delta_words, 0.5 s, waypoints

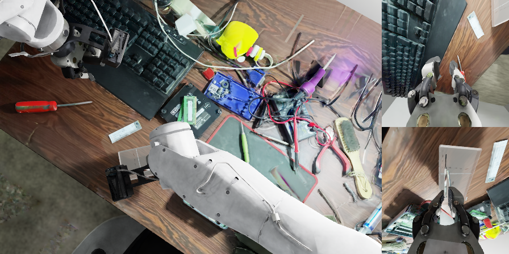R -71 882 126, -20 98 6, -29 -12 95, 9. L -219 795 326, 25 97 -6, -22 0 -98, 22. Camera 894, 0 97 24, 100 0 0

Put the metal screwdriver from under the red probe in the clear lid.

R right 11 up 38 near 1 cw 2 open 1 L right 5 near 2 cw 1 close 1
